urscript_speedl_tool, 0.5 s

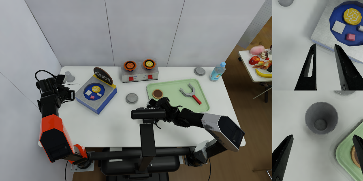R 91 846 379, -57 71 41, 59 0 81, 84. L -351 760 466, 8 71 70, 99 -1 -11, 26. Camera 955, 1 85 53, 100 -1 0

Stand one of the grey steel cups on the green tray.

speedl(in_tool([0.007, -0.001, 0.056, 0.00, 0.00, 0.00]), a=5) # right
rq_move(30) # right
speedl(in_tool([0.000, 0.000, 0.000, 0.00, 0.00, 0.00]), a=5) # left
rq_move(183) # left
